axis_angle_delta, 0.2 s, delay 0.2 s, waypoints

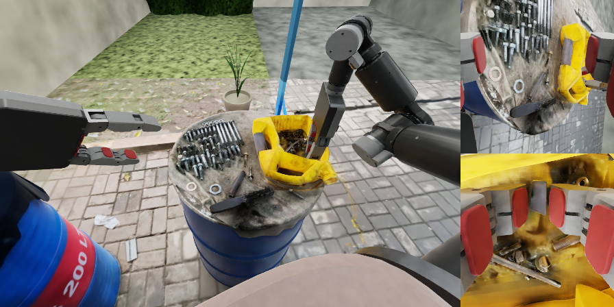R 417 -512 18, -2 -3 -100, -80 60 0, 27. L 515 21 217, 30 -74 -61, -11 -66 74, 106. Base. Head -24 47. Camera 72 -33 572, 63 -27 -72, -41 -91 -1

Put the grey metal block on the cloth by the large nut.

right position: -0.1 -0.1 -0.1; rotation: -0.15 0.04 -0.99 0.6; gripper: 3.0
left position: 0.0 0.0 0.0; rotation: -0.84 0.54 -0.03 0.3
base: 0.0 0.0 0.0
head: 0.1 0.0
